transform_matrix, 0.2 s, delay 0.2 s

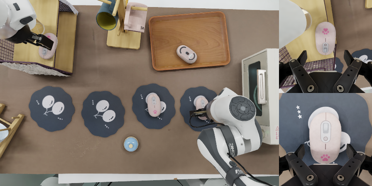R 404 -316 18, -6 -5 -100, 13 -99 4, 88. L 653 346 211, 0 0 -100, -27 -96 0, 88. Camera 434 -8 851, 7 -1 -100, 0 -100 1
right matrix: 0.990 0.129 -0.058 0.404 0.127 -0.991 -0.047 -0.316 -0.064 0.039 -0.997 0.018; gripper: 0.088
left matrix: 0.963 -0.268 -0.004 0.653 -0.268 -0.963 -0.003 0.346 -0.003 0.004 -1.000 0.211; gripper: 0.088

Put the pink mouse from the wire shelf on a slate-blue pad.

right matrix: 0.987 0.150 -0.059 0.410 0.148 -0.988 -0.041 -0.314 -0.064 0.032 -0.997 0.054
left matrix: 0.964 -0.267 -0.003 0.652 -0.267 -0.964 -0.002 0.346 -0.002 0.003 -1.000 0.176
